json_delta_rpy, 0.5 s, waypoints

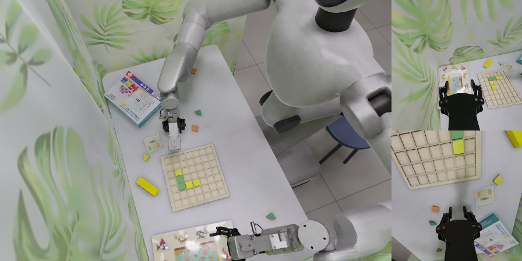R 413 -80 48, 2 5 -100, 98 -20 1, 35. L 428 378 242, 78 -14 -60, -17 -99 1, 71. Camera 482 351 985, -14 -39 -91, -94 34 0

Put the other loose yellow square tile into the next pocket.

{"right": {"position": {"x": 2.9, "y": -90.4, "z": -15.5}, "rotation": {"roll": -3.2, "pitch": 0.8, "yaw": -3.1}, "grip": 0.50}, "left": {"position": {"x": -0.1, "y": 0.0, "z": -0.1}}}
